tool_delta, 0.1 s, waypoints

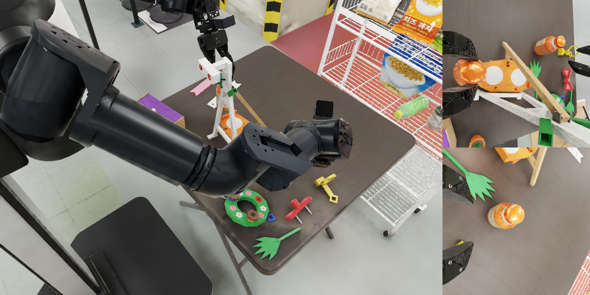R 269 860 650, 8 87 50, 99 0 -15, 61. L 11 767 904, 29 86 -41, -82 0 -57, 38. Camera 820, 0 78 63, 100 0 0

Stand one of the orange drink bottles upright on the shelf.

R500500500500500499501 L529506516497501507462
